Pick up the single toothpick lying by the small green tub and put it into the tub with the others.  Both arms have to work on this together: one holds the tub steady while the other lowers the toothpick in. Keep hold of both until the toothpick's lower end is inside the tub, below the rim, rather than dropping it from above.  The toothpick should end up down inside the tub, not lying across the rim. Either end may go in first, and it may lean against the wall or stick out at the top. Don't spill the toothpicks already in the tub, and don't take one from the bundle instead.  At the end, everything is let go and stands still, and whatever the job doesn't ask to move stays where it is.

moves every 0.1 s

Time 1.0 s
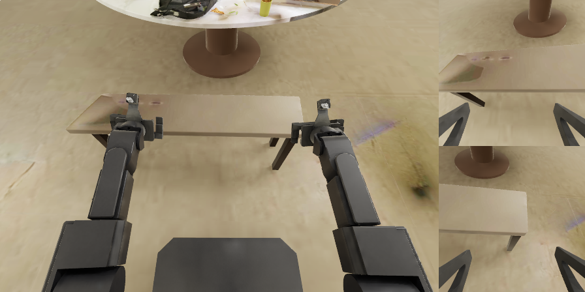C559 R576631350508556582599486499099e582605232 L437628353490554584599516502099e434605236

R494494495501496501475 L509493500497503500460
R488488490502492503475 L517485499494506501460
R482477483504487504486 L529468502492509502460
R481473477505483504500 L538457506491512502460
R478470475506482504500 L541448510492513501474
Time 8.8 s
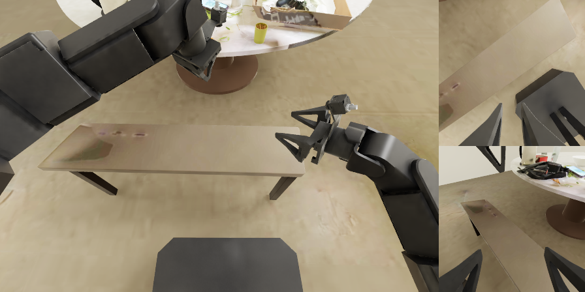C559 R538591320425528559562499579073e608594224 L491583350516597520579500438022e417547301

B520495500
B520495500
B520495500
B520495500
B520494500
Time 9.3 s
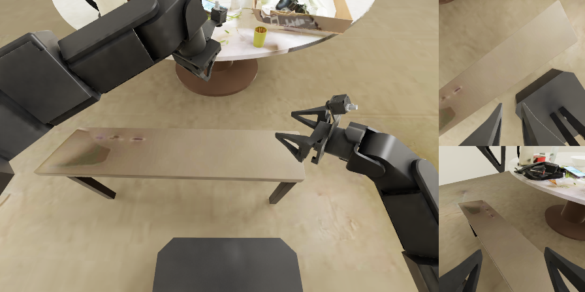C559 R538591320425528559562499579073e608594224 L491583350516597520579500438022e417547301

B521494500
B521494500
B521495500
B520495500
B520495500
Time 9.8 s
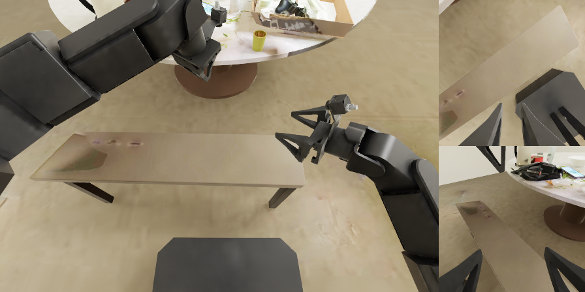C559 R538591320425528559562499579073e608594224 L491583350516597520579500438022e417547301

B520495500
B520495500
B520495500
B520495500
B520494500
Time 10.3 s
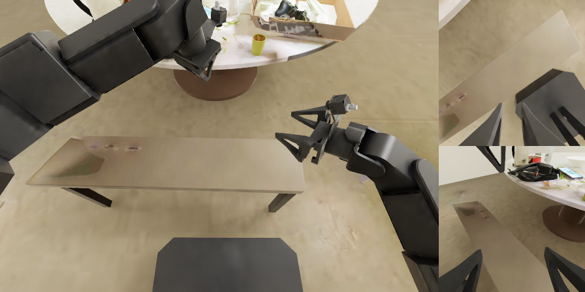C559 R538591320425528559562499579073e608594224 L491583350516597520579500438022e417547301

B520494500
B520494500
B520495500
B520495500
B520495500
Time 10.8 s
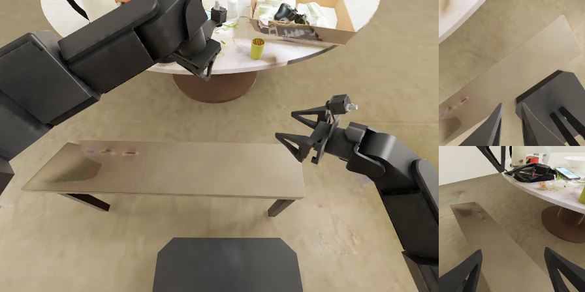C559 R538591320425528559562499579073e608594224 L491583350516597520579500438022e417547301

B520495500
B520495500
B520495500
B520494500
B520494500
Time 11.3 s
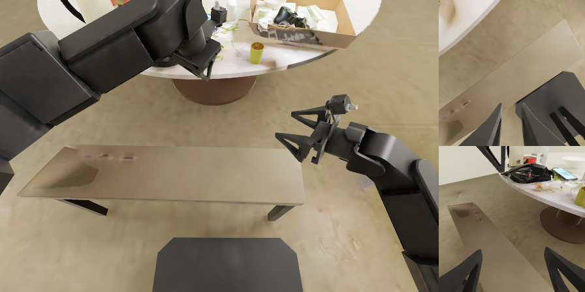C559 R538591320425528559562499579073e608594224 L491583350516597520579500438022e417547301

B520494500
B520495500
B520495500
B520495500
B520495500
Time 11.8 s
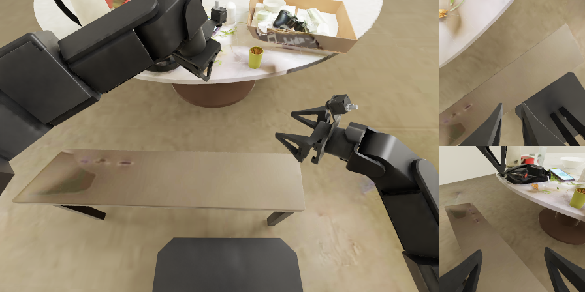C559 R538591320425528559562499579073e608594224 L491583350516597520579500438022e417547301

B520495500
B520495500
B520495500
B520494500
B520494500
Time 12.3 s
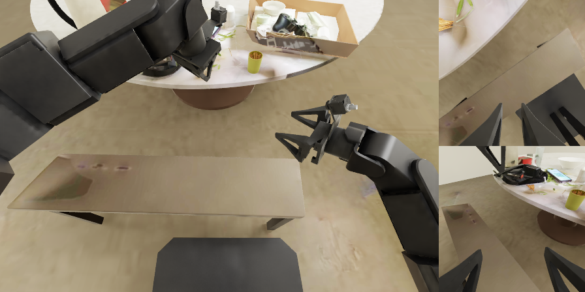C559 R538591320425528559562499579073e608594224 L491583350516597520579500438022e417547301

B520494500
B520495500
B520495500
B520495500
B520495500
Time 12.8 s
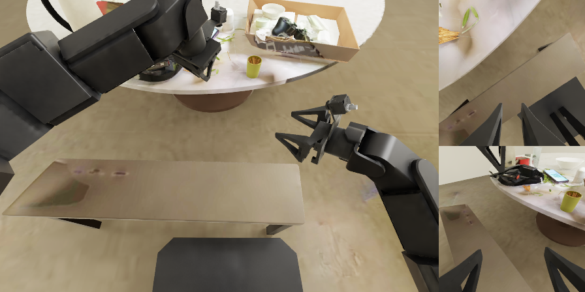C559 R538591320425528559562499579073e608594224 L491583350516597520579500438022e416547301

B520495500
B516496500
B511497500
B506498500
hold
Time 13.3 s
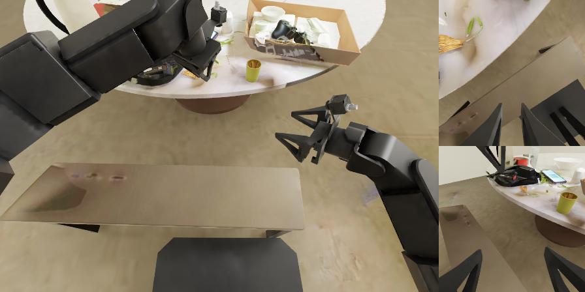C559 R538591320425528559562499579073e607594224 L491583350516597520579500438022e417547301

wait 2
B502503495
B503507489
B504511484
B504514481
B505516480
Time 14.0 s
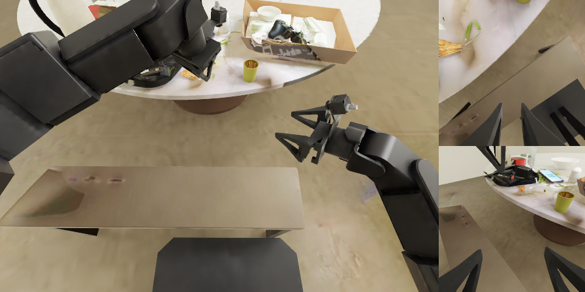C559 R538591320425528559562499579073e608594224 L491583350516597520579500438022e416547301

B505516480
B505517480
B505517481
B504517481
B504517480
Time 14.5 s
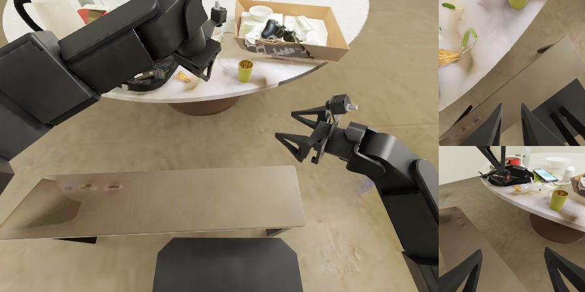C559 R538591320425528559562499579073e608594224 L491583350516597520579500438022e417547301

B504517480
B504517480
B505517480
B505517480
B505517480
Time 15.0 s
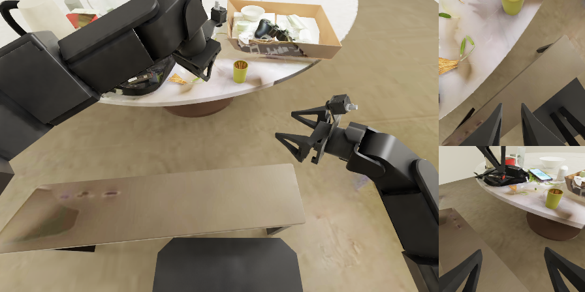C559 R538591320425528559562499579073e608594224 L491583350516597520579500438022e417547301

B504517480
B504517481
B504517481
B504517481
B505517480
